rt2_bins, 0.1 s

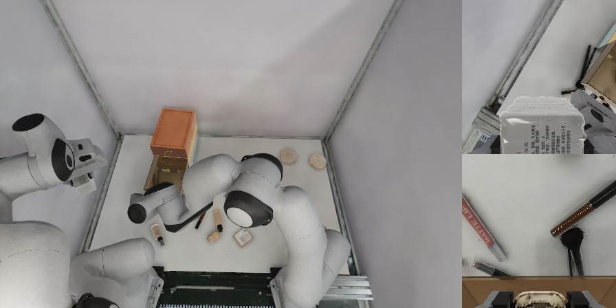R 322 250 114, 57 -4 -82, 9 100 1, 39. L 250 442 413, 0 0 -100, 50 -87 0, 43. Camera -165 -30 1181, 56 -2 -83, 0 -100 2

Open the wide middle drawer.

0 128 128 128 128 128 128 143 128 128 128 128 128 128 124
